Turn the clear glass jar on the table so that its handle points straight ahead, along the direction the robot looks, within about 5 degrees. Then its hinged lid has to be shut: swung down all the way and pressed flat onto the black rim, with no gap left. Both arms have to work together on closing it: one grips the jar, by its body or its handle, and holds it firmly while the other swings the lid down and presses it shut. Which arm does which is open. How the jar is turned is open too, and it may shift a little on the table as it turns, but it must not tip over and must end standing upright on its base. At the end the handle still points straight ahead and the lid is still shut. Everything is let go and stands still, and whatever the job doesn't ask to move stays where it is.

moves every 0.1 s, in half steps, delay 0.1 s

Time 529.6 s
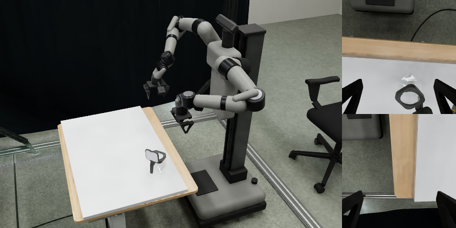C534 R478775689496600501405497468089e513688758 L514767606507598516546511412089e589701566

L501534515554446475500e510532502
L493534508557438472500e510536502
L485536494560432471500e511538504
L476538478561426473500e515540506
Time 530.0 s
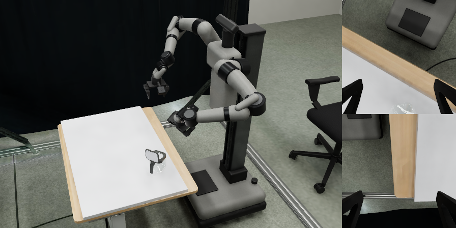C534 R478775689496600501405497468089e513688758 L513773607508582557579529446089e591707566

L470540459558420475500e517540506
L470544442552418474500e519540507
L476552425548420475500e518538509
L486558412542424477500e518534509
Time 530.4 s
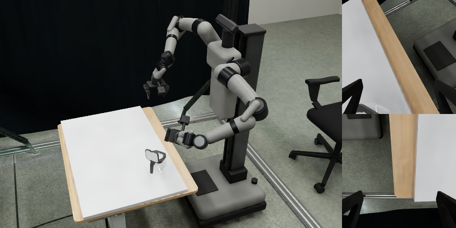C534 R478775689496600501405497468089e513688758 L506780596480556580597524508089e594714568

L495562404536428477500e518530509
L503560411528436481500e516528508
L507552422523446485500e514522507
L510540438515460488500e511516506
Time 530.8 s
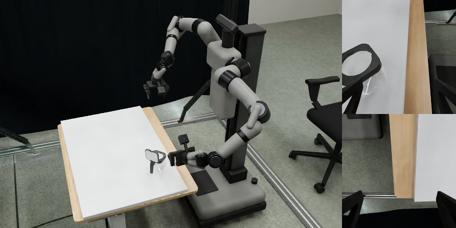C534 R478775689496600501405497468089e513688758 L506791577451544575585506552089e597719569

L507526462509476493500e507512505
L503512486505488498500e506508502
L499504496
hold
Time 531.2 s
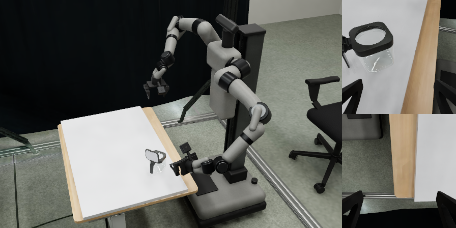C534 R478775689496600501405497468089e513688758 L507793572444543571579502561089e598720570

hold
hold
hold
L490506505501492498500
L479510510501484498500
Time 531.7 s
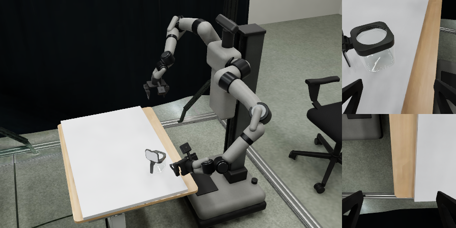C534 R478775689496600501405497468089e513688758 L506794572442543569577501563089e598721570

L474510518500482500500
L480516518501484498500
L488514515501488498500
L484514513501488498500
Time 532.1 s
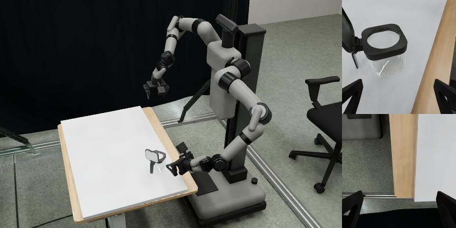C534 R478775689496600501405497468089e513688758 L501795574434542562569501573089e598721570

L481516517501484498500
L479516518501482498500
L479514522500484500500
L483514517500488500500
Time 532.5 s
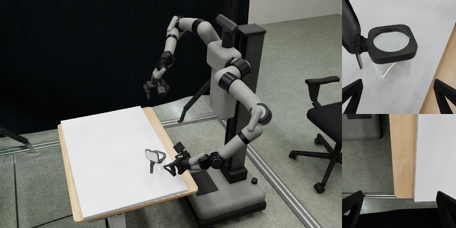C534 R478775689496600501405497468089e513688758 L497797576426542553559501581089e599722570

L483514517500488500500
L481516517501486498500
L480514520501486498500
L481512517500486500500
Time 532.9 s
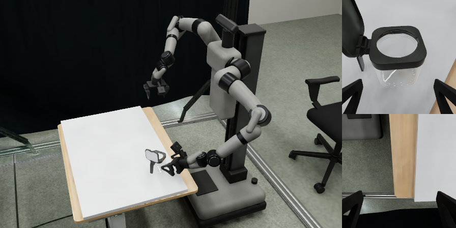C534 R478775689496600501405497468089e513688758 L493800578422543545550500587089e599725571

L482510515500488500500
L487508512500492500500
L488508515
L487508512
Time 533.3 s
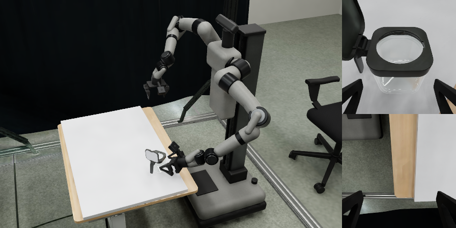C534 R478775689496600501405497468089e513688758 L490802580419542540544501590089e599728573

L488508510
L488506509
L491508507
L491506507
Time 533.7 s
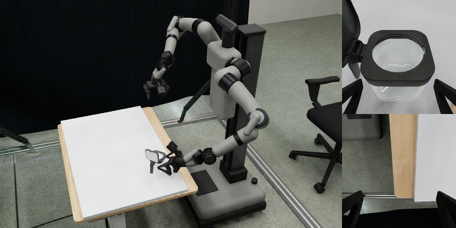C534 R478775689496600501405497468089e513688758 L488803581418542540544501590089e598731574

L491508507
L493506508
L494506511
L493508508
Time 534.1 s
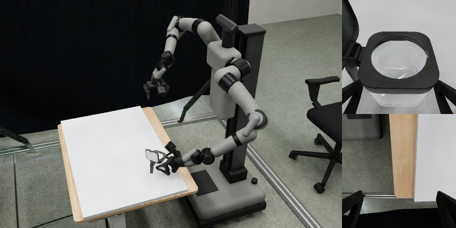C534 R478775689496600501405497468089e513688758 L486803582418542539544501590089e597733574

L491508507
L492508510
L494506511
L492506510
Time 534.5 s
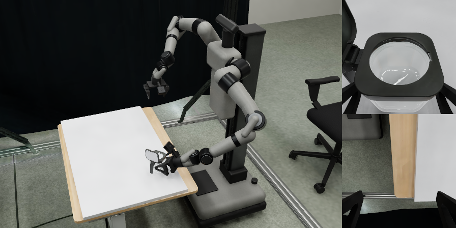C534 R478775689496600501405497468089e513688758 L484804583418542539543501590089e596734575

L493506508
L495506509
L500504506
L502504505
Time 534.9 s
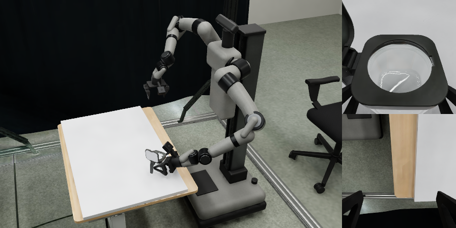C534 R478775689496600501405497468089e513688758 L483805583418542539543501590089e596735576

L502504505
L502504505
L501502503
hold
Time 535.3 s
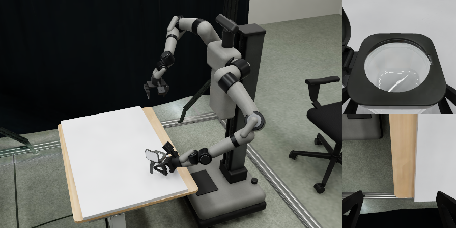C534 R478775689496600501405497468089e513688758 L483805584419542540544501590089e595736576

hold
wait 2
L499500502500498500460
L500500500500498500460
L500500500500500500460
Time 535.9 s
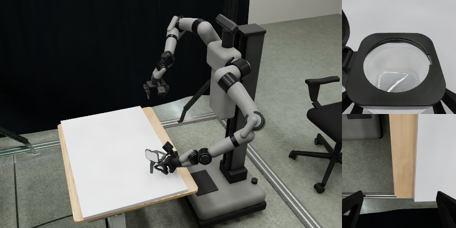C534 R478775689496600501405497468089e513688758 L483805584419542540544501590073e595735576

L500502500500500500460
L500500500500500500460
L499500502500500500460
hold
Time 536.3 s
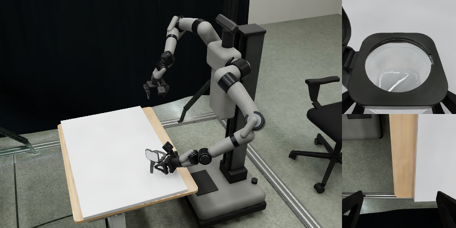C534 R478775689496600501405497468089e513688758 L483805584419542540544501590073e595736576

hold
L502500501500510500490
L502500501500522500490
L501500498500532500490
L499498497500538500490
L497498501500540500490
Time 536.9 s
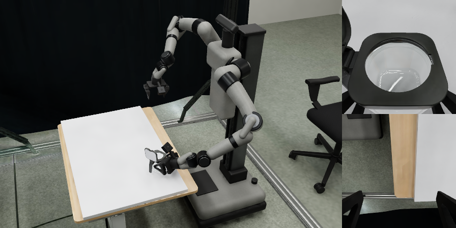C534 R478775689496600501405497468089e513688758 L484805584429543555562500579073e591737576

L499498502501540503490
L499498504501538503490
L497498503500538500490
L497498503500540500490
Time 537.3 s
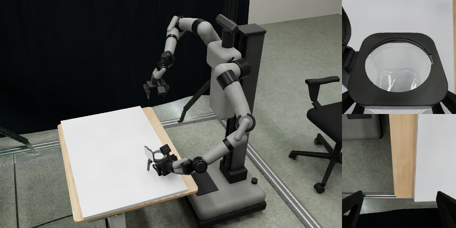C534 R478775689496600501405497468089e513688758 L484805584447543573581500559073e582740579

L497498503501540503490
L496500505501534503490
L495498509500530500490
L497498508500518500490
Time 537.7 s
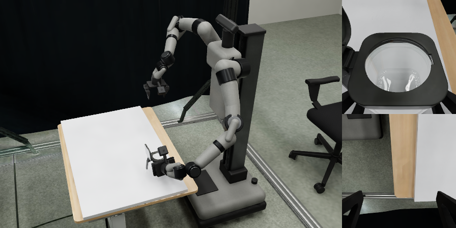C534 R478775689496600501405497468089e513688758 L484805583466543583592500538073e570742582

L498498506502506501490
hold
hold
hold
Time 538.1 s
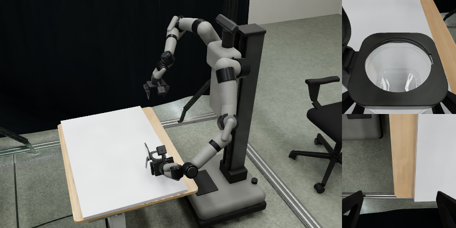C534 R478775689496600501405497468089e512689758 L483805584468543585594500535073e566742583

R494502475494502498460
R489502449488504498460
R486502427482504496460
R490508424481504495460
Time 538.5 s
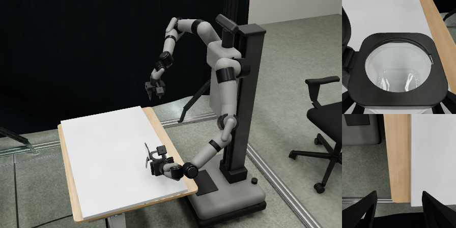C534 R476774681498600494405496469039e509692755 L484805584468543585594500535073e566742583

R488510428482506496462e469530467
R488510428483506494477e470528466
R484502426482504496500
R481498423482504498500
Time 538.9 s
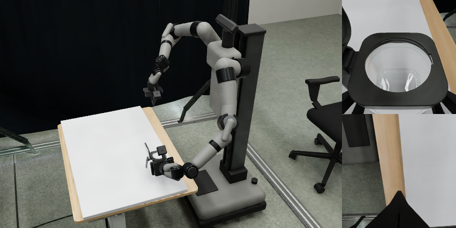C534 R473775667500598482404496474000e504699749 L484805584468543585594500535073e566742583

R487506425482504496500
R492510423481504493500
R490506424481506495500
R489506426482506496500
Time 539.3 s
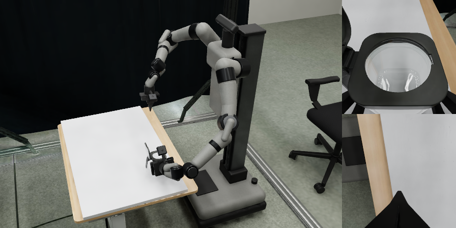C534 R470776653502595470403495477000e500707743 L484805584468543585594500535073e566742583

R490506424482504496500
R488504423482504496500
R488504423481504495500
R491504420479504494500
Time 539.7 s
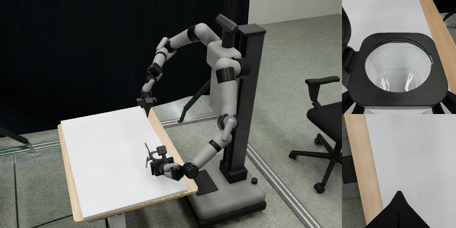C534 R467777639504592460402495481000e497716735 L484805584468543585594500535073e566742583

R490506424481506495500
R490504422481504493500
R488502421481504495500
R488500423481504495500
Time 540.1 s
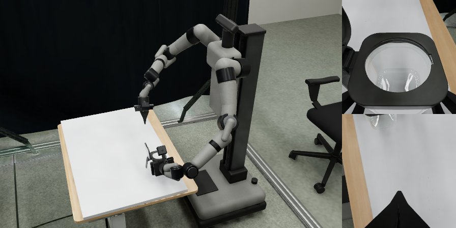C534 R465778625506586449401497485000e497724726 L484805584468543585594500535073e566742583

R490502422481506495500
R486504422481506495500
R488502423482504498500
R485502424482504498500
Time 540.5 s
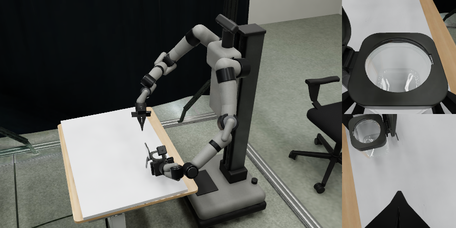C534 R462779610507579439401499488000e497730716 L484805584468543585594500535073e566742583

R486500422480506497500
R485502424481506495500
R491504424489504496500
R492504423
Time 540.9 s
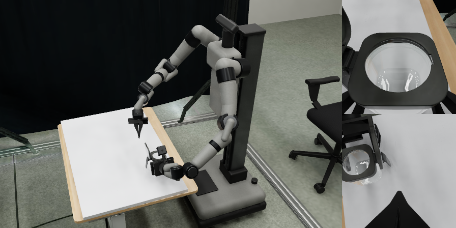C534 R459780596507572431400501491000e499733705 L484805584468543585594500535073e566742583

R495498421
R513490424
R530490430
R556494459
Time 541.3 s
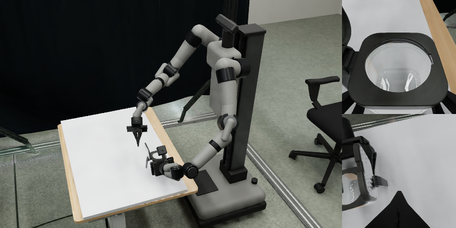C534 R461780582506571430400501492000e500733694 L484805584468543585594500535073e566742583

R571498488
R554508505
R546518519
R554518528
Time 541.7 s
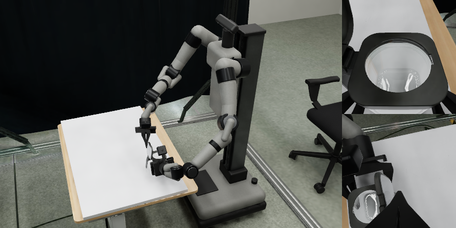C534 R471779581505570429400499492000e502737694 L484805584468543585594500535073e566742583

R556516523
R542528520
R532530518
R537532516
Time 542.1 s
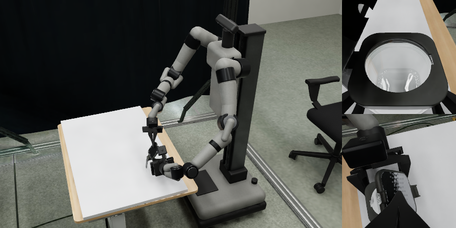C534 R480781584505570429400499491000e504741698 L484805584468543585594500535073e566742583

R526526512
R514522509
R511522506
R511524504
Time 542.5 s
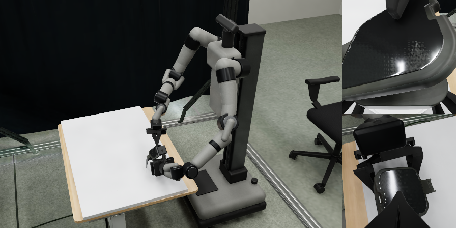C534 R484785585506571430400500492000e506744700 L484805584468543585594500535073e566742583

R509520503
R505518504
R504520506
R505520504
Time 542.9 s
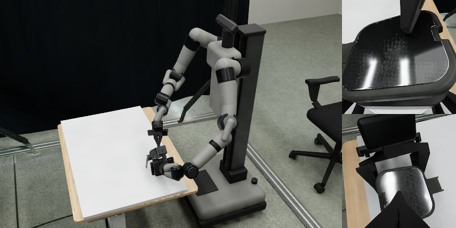C534 R485787586507571429400501491000e507745700 L484805584468543585594500535073e566742583

R505520504
R503514503
R503510503
R501508503
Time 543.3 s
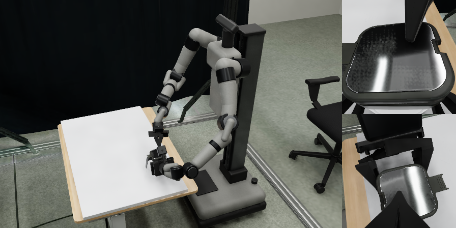C534 R486789586507571430400501491000e507745701 L484805584468543585594500535073e566742583

R501508503
R501506503
R501506503
R502506501
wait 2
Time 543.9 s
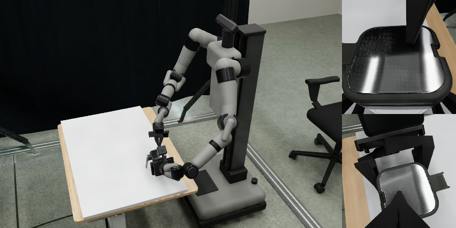C534 R486790586506571430400500492000e508746701 L484805584468543585594500535073e566742583

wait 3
R500502500
R500504500
R500506500
R500506500
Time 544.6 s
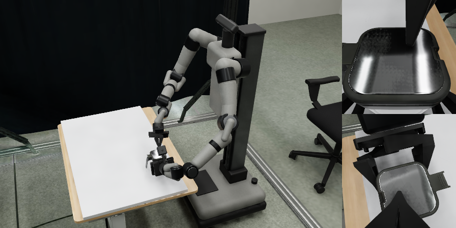C534 R486791586506571430400500492000e508746701 L484805584468543585594500535073e566742583

R499506502
R501498503
R501492503
R499474508
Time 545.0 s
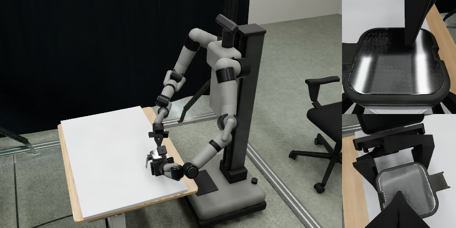C534 R486790586506571429400500492000e508746701 L484805584468543585594500535073e566742583

R494458515
R491468514
R491486507
R494496504
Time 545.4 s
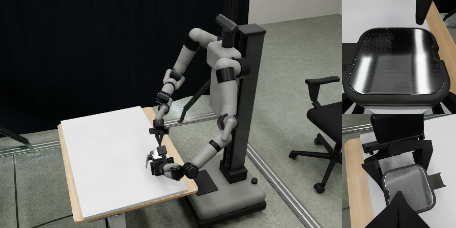C534 R486786588506571429400500491000e507745703 L484805584468543585594500535073e566742583

R495496502
R495496502
R495496502
R495494502
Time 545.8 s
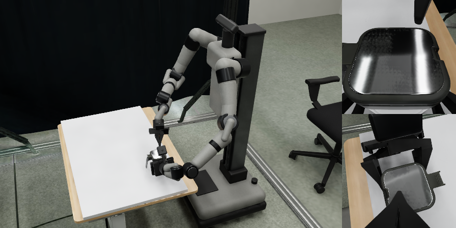C534 R486786588506571430400500491000e507745703 L484805584468543585594500535073e566742583

R497496501
hold
hold
hold
R498492506500500500540 L500502500500500500518
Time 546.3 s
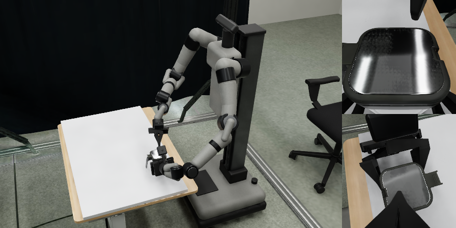C534 R485786588506571430400500492000e506744703 L484805584468543585594500535073e566742583

R496484511500500500540 L500500500500500500518
R492480516499500502540 L503494491500500500517
R494482521500500500540 L504486482
R496486522500498500540 L507480475e495476485
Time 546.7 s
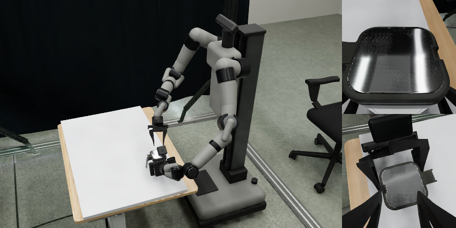C534 R485782591505571429400499492056e506744705 L484805584469542585594500535089e566742583

R496486522500498500534 L509478469e495472483
R496484522501500498517 L508476467
R498484523501500498506 L507476470
R499486521 L508478471
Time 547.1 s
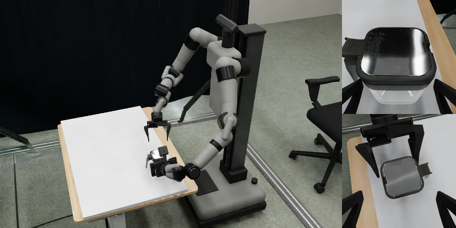C534 R483778595505570429400499492089e505743709 L486801579468542585594500535089e566739581

R500492517 L508484477
R498490516 L508480477
R497484520 L510478478e498476487
R496480522 L513476475e499472485
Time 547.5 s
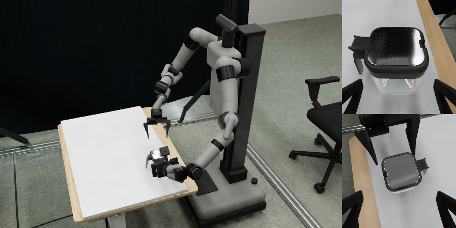C534 R483776598506571429400500492089e504742713 L488798576468542585594500535089e567737579

R496482522 L510474474
R498486523 L510474472
R497486525 L513476477
R498486523 L511478481
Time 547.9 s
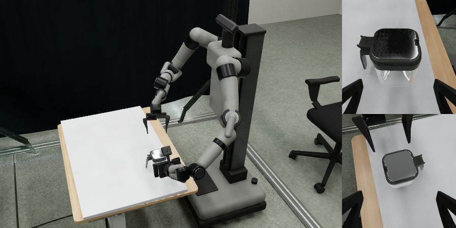C534 R482772603505570429400500492089e503741716 L490794571468542585593500536089e568733577

R500492513 L509486488
R501498504 L504494495
L500496500
hold
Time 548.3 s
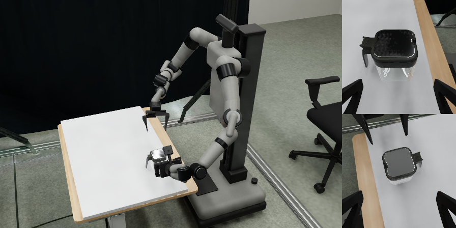C534 R482771604506571429400500492089e503740718 L491793570468543585594500535089e569732576

hold
hold
hold
hold
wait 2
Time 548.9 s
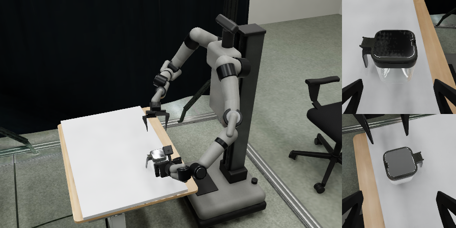C534 R482771604506571429400500492089e503740718 L491793570468543585594500535089e569732576

hold
hold
hold
hold
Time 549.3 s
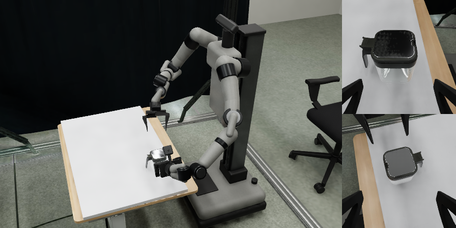C534 R482771604506571429400500492089e503740718 L491793570468543585594500535089e569732576

hold
hold
hold
hold
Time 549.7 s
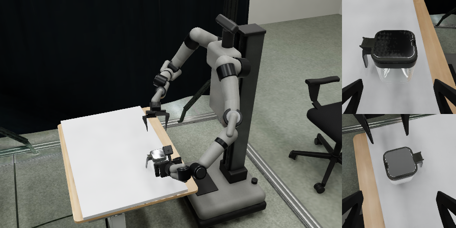C534 R482771604506571429400500492089e503740718 L491793570468543585594500535089e569732576

done
